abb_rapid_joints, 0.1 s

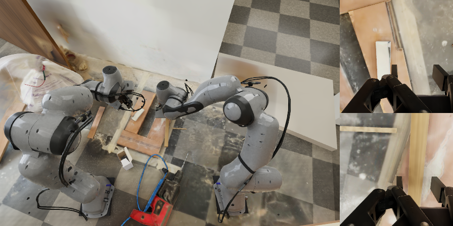R joints -3 37 43 -115 -38 134 65, 458 -26 41, -3 -5 -100, 6 100 -5, 49. L joints -29 5 13 -135 -2 139 19, 487 243 146, 0 -1 -100, 57 82 -1, 59. Camera -118 -38 1192, 46 0 -89, -2 -100 0
T_ROB_R: MoveAbsJ [-3.2,37.5,43.1,-115.1,-37.9,134.4,65.3], vmax, fine, tool0;
T_ROB_R: g_MoveTo 49.4;
T_ROB_L: MoveAbsJ [-28.8,4.5,12.8,-134.7,-2.2,138.9,18.8], vmax, fine, tool0;
T_ROB_L: g_MoveTo 59.2;

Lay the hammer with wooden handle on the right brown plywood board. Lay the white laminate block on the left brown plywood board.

T_ROB_R: MoveAbsJ [-3.8,37.2,43.5,-115.4,-37.3,134.1,64.8], vmax, fine, tool0;
T_ROB_R: g_MoveTo 49.3;
T_ROB_L: g_MoveTo 59.0;
